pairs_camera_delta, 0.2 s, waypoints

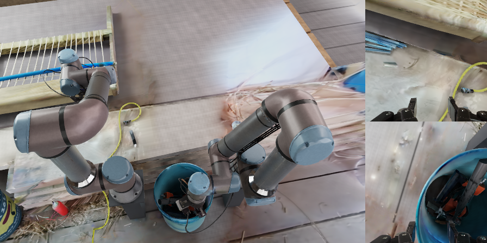R 57 395 1270, 0 56 83, -47 -73 49, 50. L -474 -102 1402, 0 55 83, 88 -40 26, 49. Camera 1363, 0 -55 -83

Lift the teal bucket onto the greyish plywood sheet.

R: position x=+17 y=+21 z=-8 rotation rx=+1.4 ry=-0.5 rz=+1.1 grip=+1 | L: position x=+0 y=+0 z=+0 rotation rx=+0.0 ry=+0.0 rz=-0.1 grip=+1
